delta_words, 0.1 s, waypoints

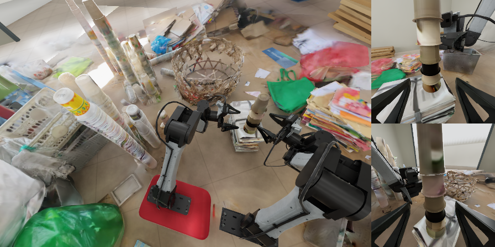R 280 566 305, -66 0 75, 75 -2 66, 87. L 174 623 362, 96 -1 -26, -26 3 -96, 87. Camera 948, -12 86 50, 99 14 0

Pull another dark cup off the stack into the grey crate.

R right 3 down 39 near 14 tipnear 2 cw 4 tipleft 1 open 1 L left 3 down 33 tipnear 2 ccw 3 tipleft 1 open 1
